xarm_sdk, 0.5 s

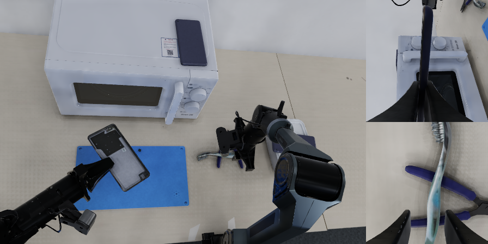R 271 -369 60, -5 1 -100, 100 4 -5, 33. L 192 10 215, 60 -79 -13, -7 12 -99, 6. Camera -5 -10 867, 41 -22 -88, -8 -98 21
right.set_servo_cartesian([270.8, -369.4, 60.1, -177.0, -0.5, 92.0])
right.set_gripper_position(283)
left.set_servo_cartesian([191.9, 10.1, 215.4, -97.6, 1.0, -142.9])
left.set_gripper_position(49)

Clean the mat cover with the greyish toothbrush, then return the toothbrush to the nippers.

right.set_servo_cartesian([276.6, -373.5, 28.9, -180.1, -0.2, 91.8])
right.set_gripper_position(265)
left.set_servo_cartesian([191.9, 10.2, 215.7, -97.5, 1.0, -142.9])
left.set_gripper_position(0)
